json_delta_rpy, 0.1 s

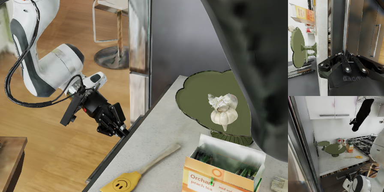R 482 211 -83, 71 -52 -48, -45 20 -87, 14. Camera 544 -652 585, -1 85 -52, 100 1 0

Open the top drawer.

{"arm": {"position": {"x": -7.4, "y": 3.5, "z": 0.0}, "grip": 0.00}}
